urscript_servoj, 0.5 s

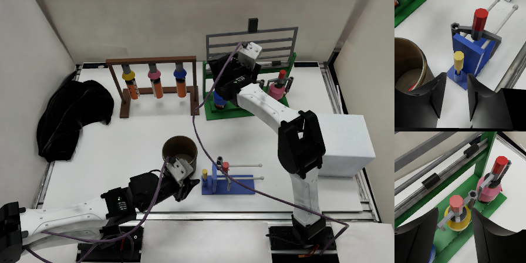R joints 32 120 102 -21 64 35, 514 -159 210, 76 -59 -27, -61 -79 0, 46. L joints -66 47 16 16 -12 -4, 154 39 149, 58 -78 -24, -80 -60 0, 32. Camera -178 14 954, 52 1 -85, 0 -100 -2
servoj([0.5542, 2.0914, 1.7822, -0.3639, 1.1210, 0.6169]) # right
rq_move(115) # right
servoj([-1.1603, 0.8152, 0.2805, 0.2873, -0.2166, -0.0613]) # left
rq_move(159) # left

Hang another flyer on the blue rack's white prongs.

servoj([0.5017, 2.1336, 1.7690, -0.2729, 1.0747, 0.5674]) # right
rq_move(117) # right
rq_move(158) # left
